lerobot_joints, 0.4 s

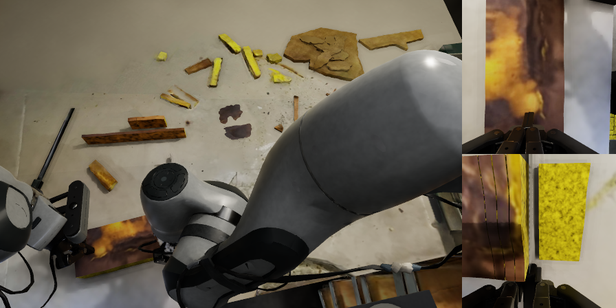R joints 10 26 42 -137 -10 152 55, 247 108 18, -20 6 -98, 6 -100 -7, 17. L joints 20 -3 -11 -159 -14 140 106, 308 324 57, -24 -19 -95, -97 -6 25, 0. Camera 147 21 772, 43 -8 -90, -19 -98 0
{"right_j1.pos": 10.3, "right_j2.pos": 25.7, "right_j3.pos": 41.7, "right_j4.pos": -137.4, "right_j5.pos": -10.4, "right_j6.pos": 151.6, "right_j7.pos": 54.7, "right_grip.pos": 19, "left_j1.pos": 19.7, "left_j2.pos": -3.3, "left_j3.pos": -11.4, "left_j4.pos": -159.3, "left_j5.pos": -14.3, "left_j6.pos": 140.3, "left_j7.pos": 105.7, "left_grip.pos": 1}

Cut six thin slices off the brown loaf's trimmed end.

{"right_j1.pos": -6.5, "right_j2.pos": 23.5, "right_j3.pos": 52.2, "right_j4.pos": -146.5, "right_j5.pos": -2.6, "right_j6.pos": 158.7, "right_j7.pos": 41.9, "right_grip.pos": 0, "left_j1.pos": 19.4, "left_j2.pos": 0.2, "left_j3.pos": -11.4, "left_j4.pos": -157.4, "left_j5.pos": -16.5, "left_j6.pos": 141.9, "left_j7.pos": 107.2, "left_grip.pos": 0}
